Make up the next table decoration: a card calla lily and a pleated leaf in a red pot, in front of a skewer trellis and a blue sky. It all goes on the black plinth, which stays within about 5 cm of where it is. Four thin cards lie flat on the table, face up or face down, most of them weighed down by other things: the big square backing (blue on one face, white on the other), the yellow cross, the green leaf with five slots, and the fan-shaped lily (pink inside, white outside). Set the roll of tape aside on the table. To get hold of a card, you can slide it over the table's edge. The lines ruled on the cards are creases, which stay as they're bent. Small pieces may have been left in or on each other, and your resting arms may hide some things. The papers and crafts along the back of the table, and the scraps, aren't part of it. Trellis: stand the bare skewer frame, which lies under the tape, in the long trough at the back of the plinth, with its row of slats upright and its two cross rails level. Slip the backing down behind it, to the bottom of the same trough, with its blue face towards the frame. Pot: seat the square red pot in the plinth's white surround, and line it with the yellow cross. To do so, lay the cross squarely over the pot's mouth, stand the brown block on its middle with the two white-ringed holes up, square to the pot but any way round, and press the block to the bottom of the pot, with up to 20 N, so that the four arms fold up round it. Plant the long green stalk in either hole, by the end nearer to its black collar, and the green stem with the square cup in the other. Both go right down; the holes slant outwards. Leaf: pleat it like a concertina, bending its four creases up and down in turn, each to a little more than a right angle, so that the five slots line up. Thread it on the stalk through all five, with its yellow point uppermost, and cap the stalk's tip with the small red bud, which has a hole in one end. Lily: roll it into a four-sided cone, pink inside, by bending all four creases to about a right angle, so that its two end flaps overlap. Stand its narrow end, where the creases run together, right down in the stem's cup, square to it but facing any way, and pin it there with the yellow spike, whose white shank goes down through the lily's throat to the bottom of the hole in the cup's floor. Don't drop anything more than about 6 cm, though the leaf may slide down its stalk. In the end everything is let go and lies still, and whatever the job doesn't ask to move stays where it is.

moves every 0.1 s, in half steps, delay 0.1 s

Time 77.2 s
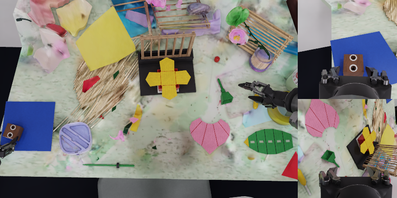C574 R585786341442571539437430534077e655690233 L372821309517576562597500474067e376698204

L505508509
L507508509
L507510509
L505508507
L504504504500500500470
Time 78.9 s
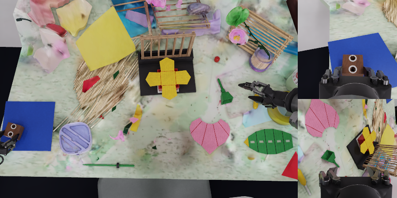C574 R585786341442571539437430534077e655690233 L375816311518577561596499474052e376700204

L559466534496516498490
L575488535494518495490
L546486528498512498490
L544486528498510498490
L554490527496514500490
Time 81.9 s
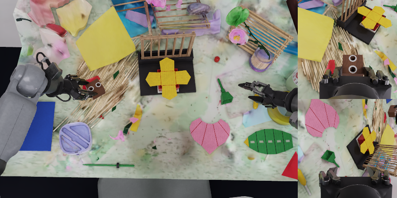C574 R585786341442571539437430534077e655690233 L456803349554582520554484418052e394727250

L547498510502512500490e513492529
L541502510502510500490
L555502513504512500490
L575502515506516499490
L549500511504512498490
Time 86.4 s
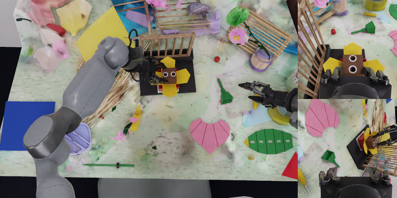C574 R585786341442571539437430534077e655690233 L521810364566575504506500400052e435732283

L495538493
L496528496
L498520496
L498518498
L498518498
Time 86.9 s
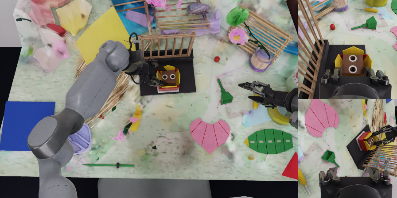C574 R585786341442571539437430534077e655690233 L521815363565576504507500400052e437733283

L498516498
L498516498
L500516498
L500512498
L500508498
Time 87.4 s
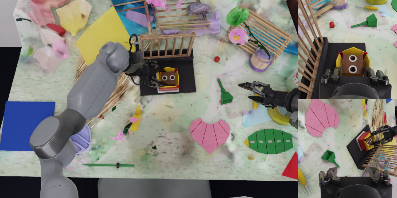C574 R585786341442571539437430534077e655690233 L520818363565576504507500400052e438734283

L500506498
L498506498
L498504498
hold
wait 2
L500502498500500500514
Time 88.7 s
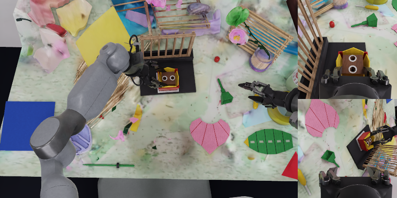C574 R585786341442571539437430534077e655690233 L520818363565576504507500400055e436734282

L456448498
L452426502
L471444507
L495472508
L508488503
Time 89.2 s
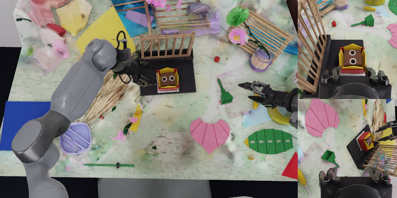C574 R585786341442571539437430534077e655690233 L511810362565576504507500400057e428731280

L506490503
L506490503
L506490505
L504492504
L502492504
L500496502
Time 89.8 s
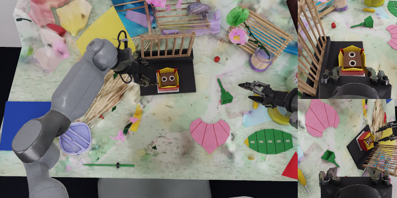C574 R585786341442571539437430534077e655690233 L511809362565576504507500400057e428731280

hold
hold
hold
L474498494499484494460
L449500485499468490460
L430510475499462490460
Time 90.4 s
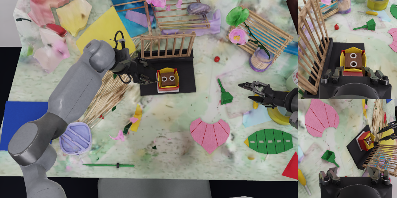C574 R585786341442571539437430534077e655690233 L508808362567574510515499401037e424733277

L445504469499466488472
L448500471499466486485
L444502475499466488500
L442504473497466488500
L444502475497464488500
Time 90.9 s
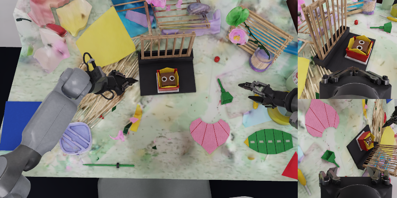C574 R585786341442571539437430534077e655690233 L490808357567566533549494413000e406740253

L440504474499464488500
L440504472499464488500
L440506472497464488500
L440506472497464490500
L440504474499464490500
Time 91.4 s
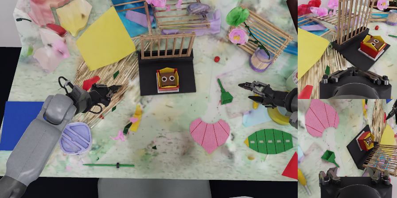C574 R585786341442571539437430534077e655690233 L474809352559560554574486435000e398743233

L440504472499464488500
L440506474497466488500
L440508478493466489500
L441506486491466491500
L443508487489466491500
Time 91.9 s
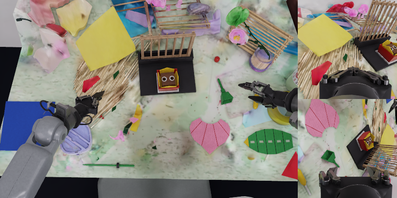C574 R585786341442571539437430534077e655690233 L460809348547557568588476459000e395743218

L445510491487466491500
L446512493485468491500
L448510497483468490500
L450512497481468488500
L452510500481468488500e498498500
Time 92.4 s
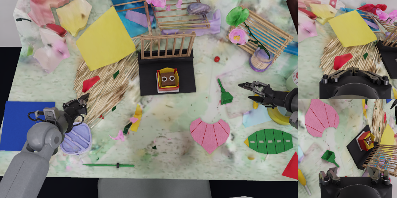C574 R585786341442571539437430534077e655690233 L446811346531563572593465491000e396745211

L448512499481468490500e493492505
L446512501483470492500
L446512501483468490500
L446512501481468490500e497496512
L448514499481468490500e490490517
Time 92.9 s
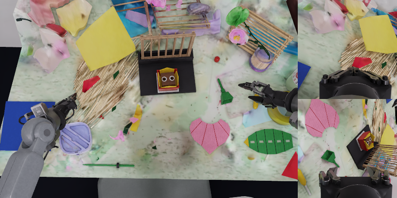C574 R585786341442571539437430534077e655690233 L433813346517572567586456524000e397746212

L442510503483468492500
L446514499481468490500
L445510503481468490500
L445510503483468490500e497494528
L445510503483468490500e493490530
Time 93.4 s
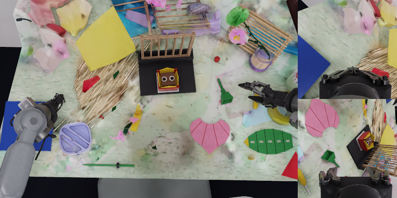C574 R585786341442571539437430534077e655690233 L420816347507582557570455555000e397746217

L440514498481468492500
L444512501481468490500
L448512501481468490500
L444510503481466490500
L446512501481466488500
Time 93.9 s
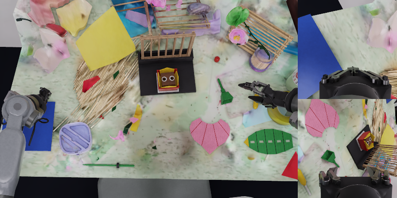C574 R585786341442571539437430534077e655690233 L406818346500590544547462579000e398746225

L446512501481466488500
L446512501481466490500
L468508501488480495500
L472506499490484495500
L470510497489480493500e499486530
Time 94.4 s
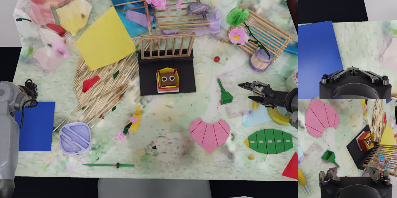C574 R585786341442571539437430534077e655690233 L395820347498595531523471593000e401746234

L466508501489478493500e497484532
L476508494490488497500
L482508494492492497500
L488510497492492497500
L486508497492490497500
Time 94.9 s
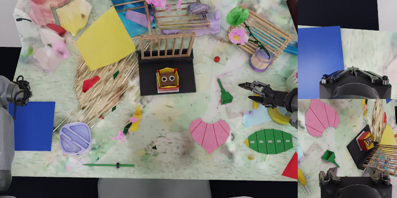C574 R585786341442571539437430534077e655690233 L389821347499597524510477597000e401744240

L490508497494490497500
L490506497494492497500e491484511
L490506497494494497500e489482513
L482504496494494499500
L486506495496492498500
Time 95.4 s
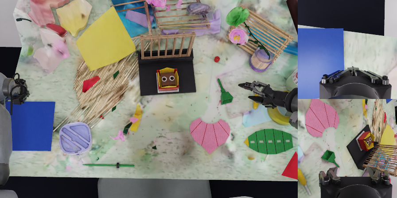C574 R585786341442571539437430534077e655690233 L386822347500598519501481598000e401741244

L494506495
L500504496
L502504498
L502504498
L502502498
L502502498
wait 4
L504526498
L506552499
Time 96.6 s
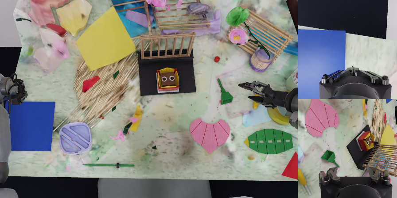C574 R585786341442571539437430534077e655690233 L385823347500598519499481598000e401741245

L507554495498502500500
L503540490
L499518490
L499508484
L498502478
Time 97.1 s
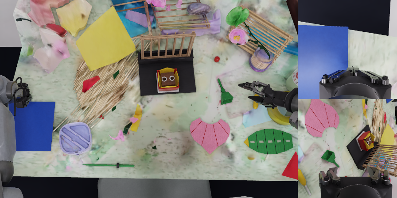C574 R585786341442571539437430534077e655690233 L387831345501598518500482598000e403743244

L494500473
L495500467
L497500466e477492466
L497500464e475490464
L497502464
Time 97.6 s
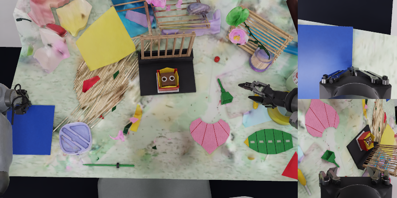C574 R585786341442571539437430534077e655690233 L386831339501598518499482598000e399743238

L499502464
L497500464
L497500464
L499500466
L499500466
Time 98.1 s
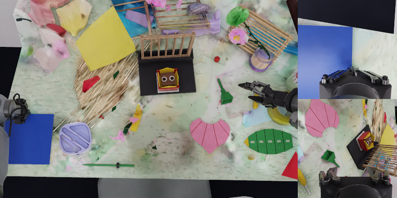C574 R585786341442571539437430534077e655690233 L386831330501598518499482598000e395742229

L497502464
L497502464
L497502464
L497502464
L498502462
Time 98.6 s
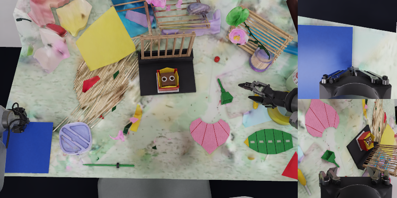C574 R585786341442571539437430534077e655690233 L386831322501598518499482598000e392740220

L500502462
L500502462
L500502462
L498502462
L498502476
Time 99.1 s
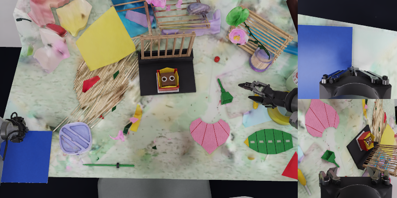C574 R585786341442571539437430534077e655690233 L386831313501598518499482598000e389736213

L499502490
L500470496
L500440496
L496450504e495492493
L498482504e504508498
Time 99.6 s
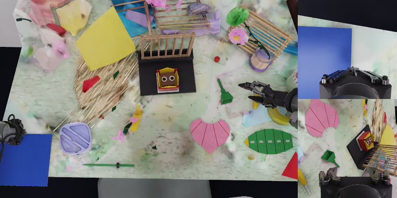C574 R585786341442571539437430534077e655690233 L385825311501598518499482598000e387733209

L504504498
hold
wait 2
L501494472510498501530
L503488442522496502530
L505486428522498502523
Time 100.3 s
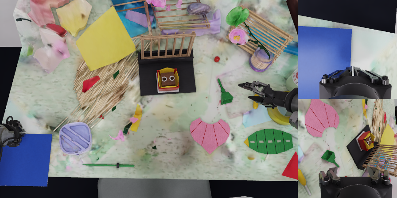C574 R585786341442571539437430534077e655690233 L385823307500596526497474596023e388730200

L511484429522500502507e513466387
L509482428526498502500e540496373
L510486431524496498500
L506484434526496500500
L504484434530496503500
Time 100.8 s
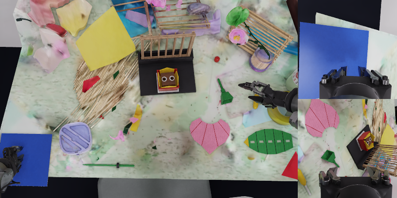C574 R585786341442571539437430534077e655690233 L386819291497588548496452588030e394722171

L508492440522496500500
L503492446526496500500e576504417
L501490446536496503500e590504414
L502508432534492503500
L497508442536492503500
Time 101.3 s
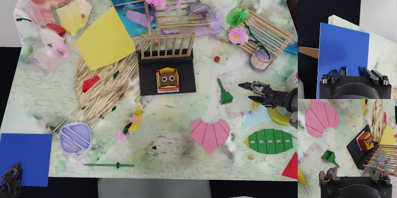C574 R585786341442571539437430534077e655690233 L387817276493571570495429571030e413723149

L499510444536494503500
L500518438534494503500
L500518438534496503500
L498518436534496503500
L497522445536496503500
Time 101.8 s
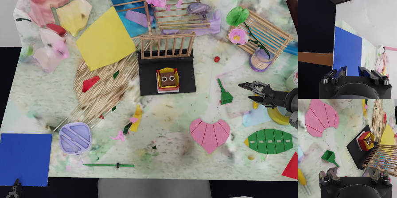C574 R585786341442571539437430534077e655690233 L387817264489545588496411545030e428726142

L496528453536496503500
L494538473534496503500
L493544489530496501500
L494536499520496500500
L494530501514496499500
